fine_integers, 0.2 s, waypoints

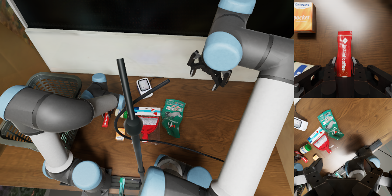R 276 -203 576, 0 0 -100, -66 -75 0, 85. L 395 265 46, -30 -2 -95, 0 100 -2, 28. Camera -145 -12 1081, 55 2 -83, 5 -100 1
27626,-20338,57637,-29407,11012,-28,8487,39499,26541,4606,3,-28373,280,2848

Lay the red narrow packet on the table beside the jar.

27620,-20320,57626,-29407,11014,-28,8487,39371,26614,2463,-17,-28361,271,3
